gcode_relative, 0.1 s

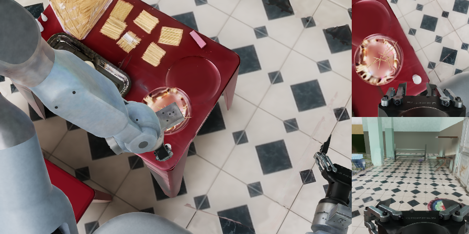R 547 -221 158, 96 11 -24, 12 -99 2, 103. L 309 176 103, 15 -9 -98, -50 -86 1, 42. Camera 122 26 1210, 23 14 -96, 52 -85 0

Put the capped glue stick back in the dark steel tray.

T2 G91 G1 X-0.7 Y-0.2 Z-0.5 A0.0 B0.0 C0.0 S41.9
